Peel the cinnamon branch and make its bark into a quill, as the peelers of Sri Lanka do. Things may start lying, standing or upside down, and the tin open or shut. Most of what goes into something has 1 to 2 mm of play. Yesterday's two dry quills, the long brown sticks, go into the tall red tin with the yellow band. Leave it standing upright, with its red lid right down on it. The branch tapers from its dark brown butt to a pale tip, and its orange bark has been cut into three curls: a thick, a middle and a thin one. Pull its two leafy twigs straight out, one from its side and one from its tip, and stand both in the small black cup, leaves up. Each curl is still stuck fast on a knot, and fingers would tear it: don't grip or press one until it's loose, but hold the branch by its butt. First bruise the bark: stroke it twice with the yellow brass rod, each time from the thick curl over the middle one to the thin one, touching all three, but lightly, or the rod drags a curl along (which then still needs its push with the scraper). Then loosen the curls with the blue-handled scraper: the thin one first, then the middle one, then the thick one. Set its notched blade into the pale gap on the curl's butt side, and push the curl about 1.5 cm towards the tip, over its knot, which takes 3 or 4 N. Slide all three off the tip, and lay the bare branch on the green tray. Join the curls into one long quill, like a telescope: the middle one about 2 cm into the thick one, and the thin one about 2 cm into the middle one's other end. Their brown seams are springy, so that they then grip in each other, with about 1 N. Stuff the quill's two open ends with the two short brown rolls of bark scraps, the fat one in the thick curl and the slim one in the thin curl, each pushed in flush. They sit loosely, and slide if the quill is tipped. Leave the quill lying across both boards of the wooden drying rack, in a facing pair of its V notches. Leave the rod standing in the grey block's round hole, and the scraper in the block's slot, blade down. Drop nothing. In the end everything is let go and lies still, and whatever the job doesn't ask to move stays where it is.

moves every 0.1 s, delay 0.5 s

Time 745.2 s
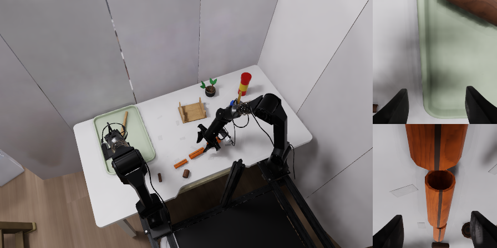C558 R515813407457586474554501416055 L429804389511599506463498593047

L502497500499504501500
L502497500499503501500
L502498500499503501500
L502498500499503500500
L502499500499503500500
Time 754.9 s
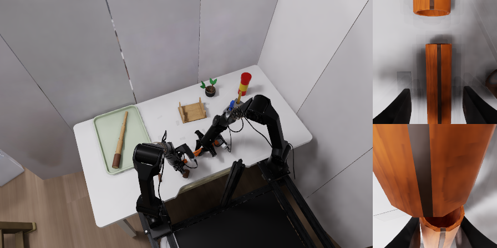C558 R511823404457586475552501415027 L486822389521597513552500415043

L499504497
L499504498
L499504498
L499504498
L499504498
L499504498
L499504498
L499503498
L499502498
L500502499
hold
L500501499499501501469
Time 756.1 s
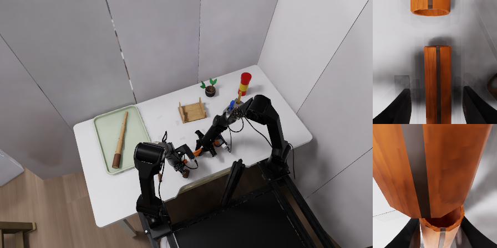C558 R512823404456587475552501414027 L487823389521597513552501415043

L500501499499501501469
L500501499499501500482
L500501500499500500492
L500501500499501500492
L499500500499500500492
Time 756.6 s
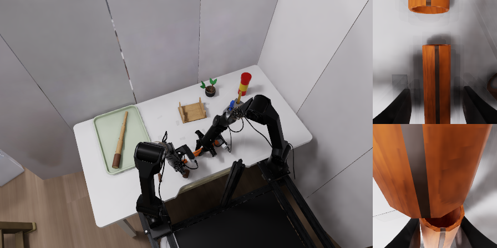C558 R512823404456587475551501414027 L487824388520597512552500415036

L500498500
L500495501
L501491500498501502490
L503487499496502503490
L505485498492502506490
L506485498490502509490
L502487500489501514490
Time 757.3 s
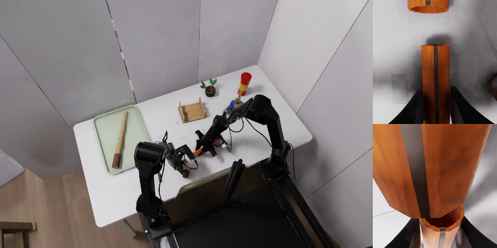C558 R512823404456587475551501414027 L487824388520597512552500415021

L498490501489500518490
L495494503492498519490
L493495504494498518490
L496497506497498513490
L498499506498499508490
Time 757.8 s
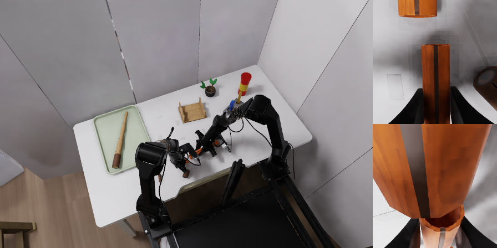C558 R512823404456587475551501414027 L488820387513599503550496413021

L500500506499499505490
L501500505
L500500504
L499499503
L499498502
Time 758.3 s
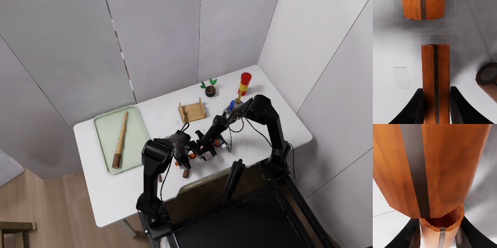C558 R512823404456587475551501414027 L488818388493600494551499414021

L499498502
L499498502
L498498503
L498498503
L499498503
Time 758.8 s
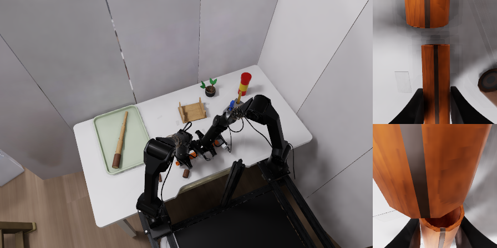C558 R512823404456587475551501414027 L488819389491599493552499415021

L499498503
L498498502
L498498502
L498498502
L498498502
L498498502
L498498502
L499498502
L500499502
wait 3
L501501502501501499490
R500500499 L502502503
L504503505501502498490
L505503507502502497490
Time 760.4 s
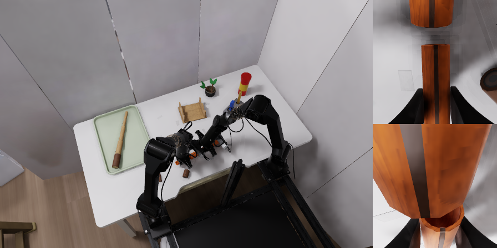C558 R512823404456587475551501414027 L488819390490599493552500415021

L506502508502502497490
L507502508502502497490
L508501507502501497490
L508501506
L508500506
L508500505
L507500504
L505500503
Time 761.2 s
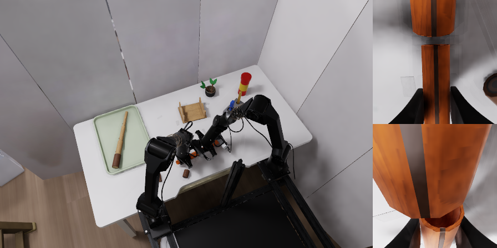C558 R512823404457587475552501414027 L489820391490599494550500413021

L504499502
L504497502
L504496502
L504494502
L504493502
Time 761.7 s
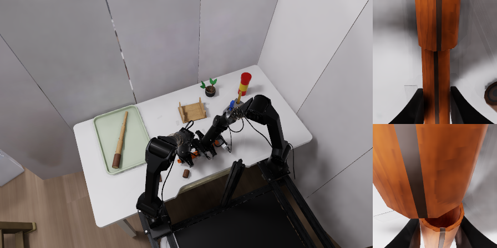C558 R512823404457587475552501414027 L491820393491599495550500413021

L504492502
L504493502
L504493502
L504494503503499497490
L505495504504499495490
L505497505505500493490
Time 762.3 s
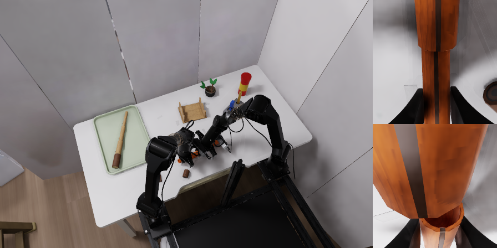C558 R512823404457587475552501414027 L491819393491599494550500413021

L505498504506500491490
L505498505507500490490
L506498506507500490490
L506498506507500490490
L507498506507500490490
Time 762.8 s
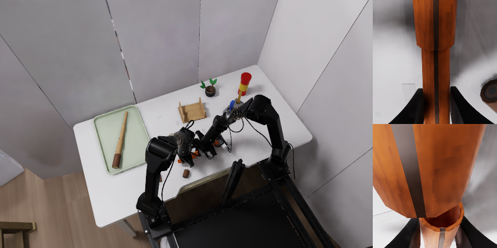C558 R512823404457587475552501414027 L491819392491599494550499413021

L507498506507500490490
L507498506508499491490
L507498507508499491490
L507498507508500491490
L507498507507500491490
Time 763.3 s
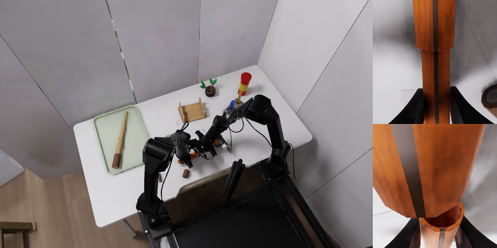C558 R512823404457587475552501415027 L491820392501600498550498413021

L506498506507500491490
L506498506507500492490
L505498506507500492490
L505499505506499494490
L504500505504499496490
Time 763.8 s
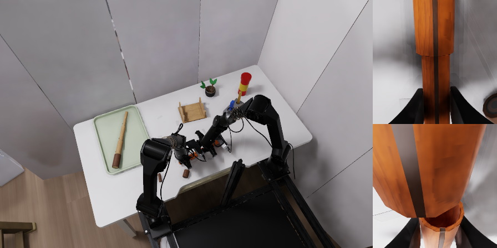C558 R512823404457587475552501415027 L492822393510599504550498413021

L503499504503499498490
L502499503
L501499503
L501499503
L501499503
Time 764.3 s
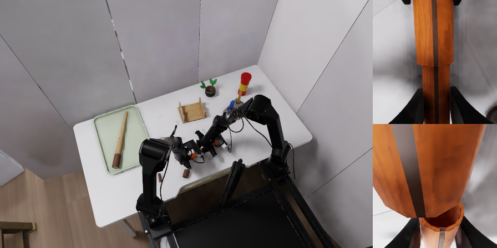C558 R512823404457587475552501415027 L494823394520598509549498413021

L501499502
L501499503
L500499502
L500499502
L500499502
hold
L500499502
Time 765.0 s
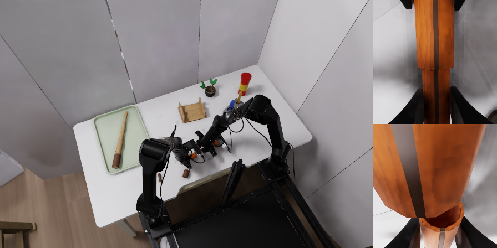C558 R512823404457587475552501415027 L495823394520597510550498413021

hold
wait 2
R500500501500500500523 L500499501501500500525
R500500501500500500523 L500499501501500500525
R500500500500500500515 L500499500500500500516
L500499498
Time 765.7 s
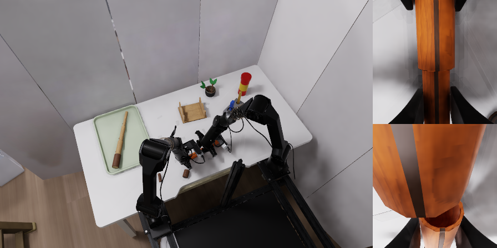C558 R512823404457587475552501415027 L495823394521597511550499413021

L500499497
L500499497
L500499497
R503496501 L499496497
R505492502 L498492496
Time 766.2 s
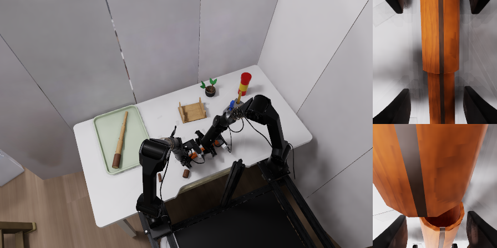C558 R512823404457587475552501415049 L495823395521597512550500414044

R511482507 L499486497
R516472513 L500482497
R522468519500499501506 L504483499
R526469521500499501506 L509485503
R524475518 L510488504
R527482519 L512492506499501501506
R530489520 L514494507499501501506
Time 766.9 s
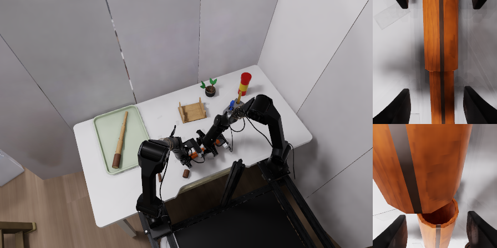C558 R514821405457587475551501414049 L495820395521597513550501414044

R530492520499499499500 L514496508
R520494513 L509500504
R517496510 L506502502497501502500
R515498508 L506503501497501502500
R516499509 L506503501498501502500
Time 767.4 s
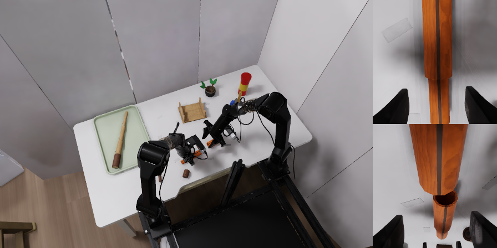C558 R522812413456587476551502414054 L498815397521597513550501414047

R514500507 L505502501
R512500506 L504503501
R509500504 L503503501
R509500503 L503503500
R509501502 L502503500
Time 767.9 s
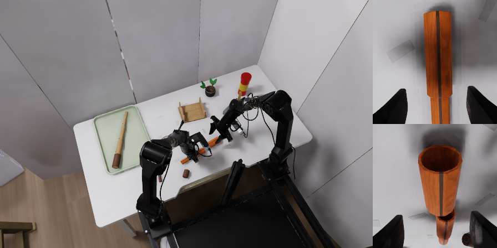C558 R532812419457587475550500413054 L503813400521597513549501413050

R509502501 L502502500
R509502501 L502503500
R506501500 L501503499
R504499499 L500503498
R502499498 L499503498
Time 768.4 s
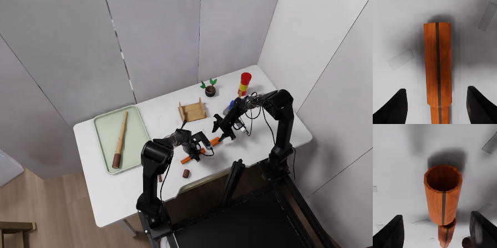C558 R536812422457587476550501413054 L505813401521597514549502413050

R502499498 L499503499
R502499498 L499503499
R502499498 L499503499
R502499498 L499503498
R502499498 L499503498
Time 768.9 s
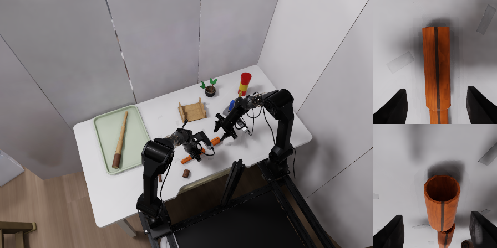C558 R538813423457587476550501413054 L506813401521597513549501413050

R501499498 L499503499
L499502499
L499502499
L499502499
L499502499
L499502499
L499502499
hold
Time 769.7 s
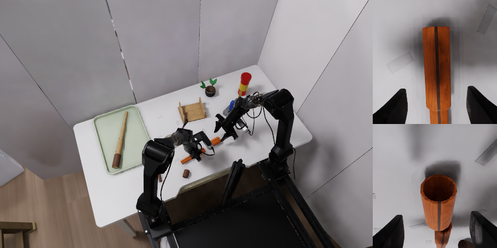C558 R539813423457587475551501414054 L506813401521597513549501413050

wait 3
R499503499 L501502500
R499506498500502500500 L501505501
R497513497 L502511501
R496517496500503500500 L503515502500499499500
R495516497500503500500 L504514503
R494513497501503501500 L504512503
R494511498 L504510503
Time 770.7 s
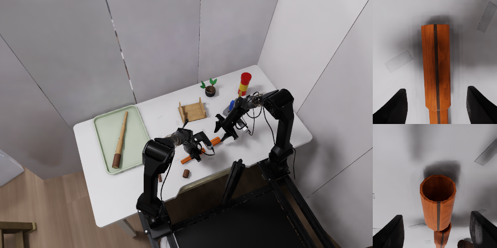C558 R539813422457587475552500414054 L506814401520597512549500413050

R494510498 L504510502
R494509499 L503510501
R495508499 L503508502501499499500
R496508499 L503507502
R496508499 L503508502
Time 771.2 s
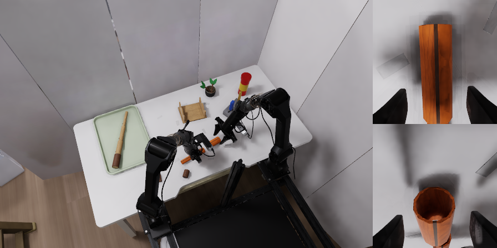C558 R538818421456586475550500414054 L506819401519598511550499413050

R497506499 L502505501
R498504500 L502503501
R499503500 L502501501
R499502500
R499502500
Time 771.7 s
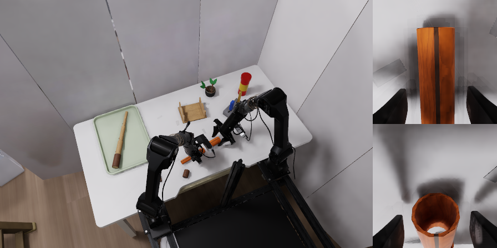C558 R536821420456586475550501413054 L507823401519598510550499414050

R500502500
R500502500
R500502501
R500502501
R499502501
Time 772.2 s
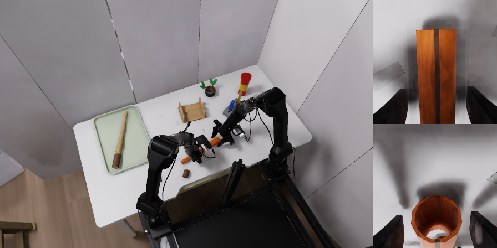C558 R535822420456586475550501413054 L507824402520597511551499414050

R499502501
R499502501
R500502501
hold
hold
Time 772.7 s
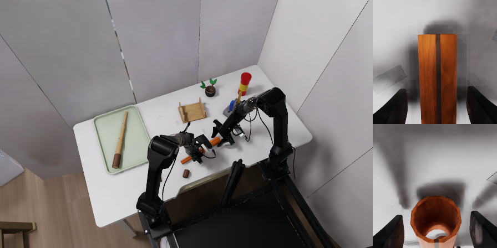C558 R535822420456586475550501413054 L508824402520597512551500414050

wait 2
R500500499500500500469 L500499500500500500468
R500499499500499501469 L500499500500500500468
R500499499500499501482 L500497500500500500481
R500499499500499501491 L500494500500500501491
R500499499500499500491 L500490500499500502491
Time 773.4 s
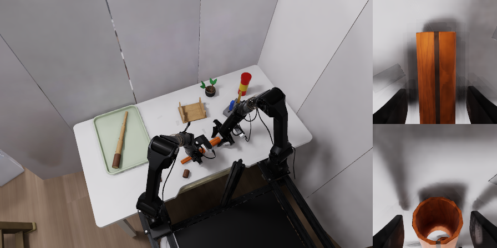C558 R535822420456586476549501413054 L508824402520597512551500414050

R500499499499500500491 L500485501497500504491
L500481503495500508490
L501479506494500512490
L500481507493500515490
L499486506491500518490
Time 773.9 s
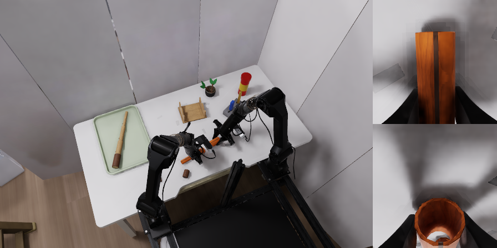C558 R535823420456586476550502413033 L508824402520597511551500414027

L498492505491500517490
L499494505492500515490
L500496505494499510490
L502498506497499506490
L502499505499499504490
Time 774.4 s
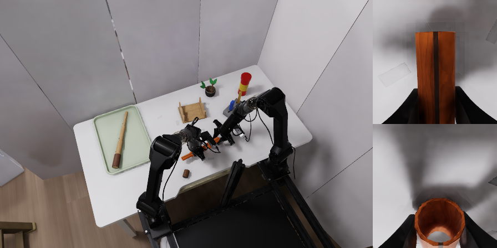C558 R535823420456586476550502413033 L509818403507600504550500413027

L501498504
L500497504
L499496503
L499496503
L498496503
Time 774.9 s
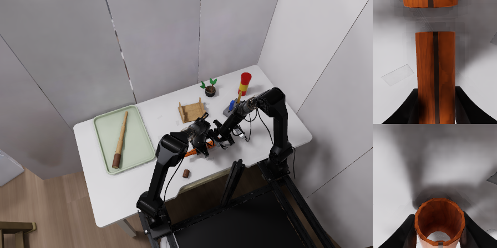C558 R535822419455586475550501413033 L510818404493600494550499413027

L498496503
L498496503
L498496503
L498496503
L499497503
L499498502
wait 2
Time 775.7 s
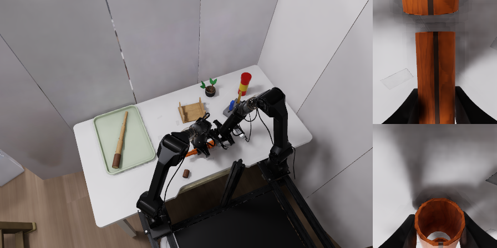C558 R535822419456586475550501413033 L510818405491599494550499413027

hold
L501501501
L502502502500501500490
L504503503
L505504504500502500490
L506503503
L506501503
L506500503
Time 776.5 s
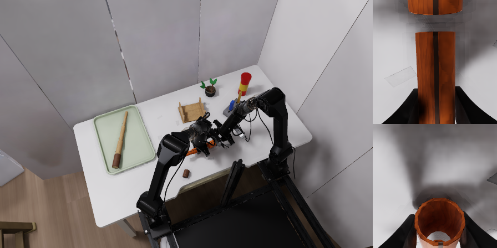C558 R535822419455586475550501413033 L510818405491599495550500413027

L506500503
L506500502
L505500502
L504500502
L503500501
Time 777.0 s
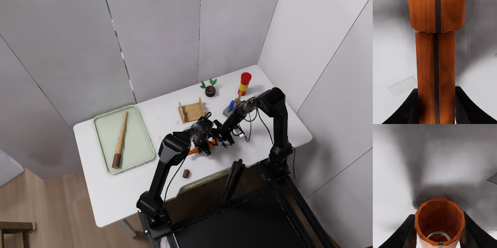C558 R535822419455586475550501413033 L512819407491599495550500413027

L503498501
L503497501
L503495501
L502493501
L502493502
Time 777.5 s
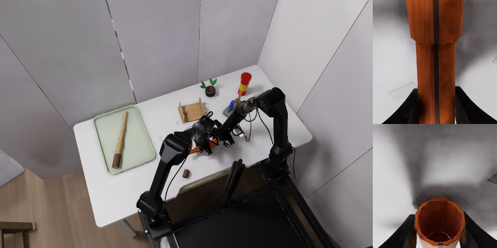C558 R535822420455586475550501413033 L513819407490599494549500413027

L503492502
L503492502
L503493502
L504495503502501497490
L504496503503501495490
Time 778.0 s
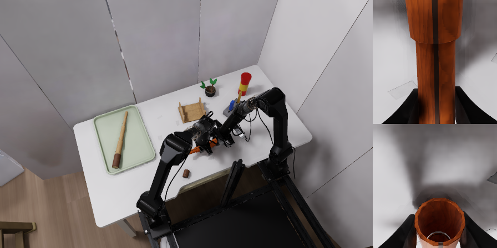C558 R535822419455586475550501413033 L513818407489599494549500413027

L504497504504501494490
L504498504505501492490
L505499504505500491490
L505499504505500491490
L506498504505500491490
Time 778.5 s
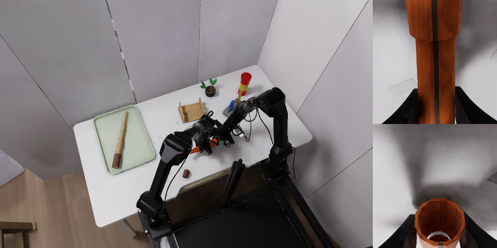C558 R535822419455586475550501413033 L513818407489599493549499413027

L505498504506500491490
L506498505506500491490
L506498505506500491490
L506498505505500492490
L506498505505500492490
